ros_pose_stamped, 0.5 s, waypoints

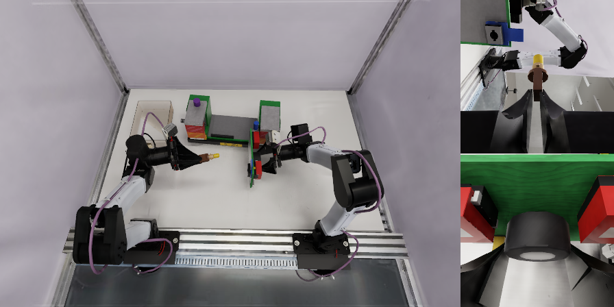R 292 -84 90, -3 96 -27, 100 4 1, 66. L 221 130 239, 25 -97 -2, 6 -1 100, 10. Camera -173 12 956, 50 1 -87, 2 -100 -1
right_pose: {position: {x: 0.2921, y: -0.0837, z: 0.0902}, orientation: {x: -0.550, y: -0.576, z: -0.422, w: 0.432}}
right_gripper: {position: 0.0660}
left_pose: {position: {x: 0.2212, y: 0.1297, z: 0.2385}, orientation: {x: 0.706, y: 0.111, z: 0.068, w: 0.696}}
left_gripper: {position: 0.0097}

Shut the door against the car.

right_pose: {position: {x: 0.2921, y: -0.0838, z: 0.0902}, orientation: {x: -0.550, y: -0.577, z: -0.422, w: 0.432}}
right_gripper: {position: 0.0251}
left_pose: {position: {x: 0.2283, y: 0.0844, z: 0.1434}, orientation: {x: 0.712, y: 0.013, z: 0.015, w: 0.702}}
left_gripper: {position: 0.0000}
